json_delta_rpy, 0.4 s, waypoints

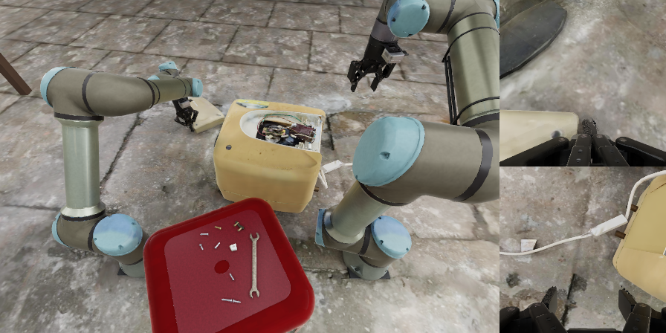R 451 -377 399, -1 0 -100, -17 99 0, 70. L 632 319 35, -31 -21 -93, -56 83 0, 0. Camera -271 1 888, 61 1 -79, 1 -100 -1

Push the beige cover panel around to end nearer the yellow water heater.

{"right": {"position": {"x": -0.1, "y": 0.2, "z": 0.0}, "rotation": {"roll": 0.0, "pitch": 0.1, "yaw": 0.0}}, "left": {"position": {"x": 5.0, "y": -24.4, "z": -0.3}, "rotation": {"roll": 0.1, "pitch": 0.4, "yaw": 5.1}}}
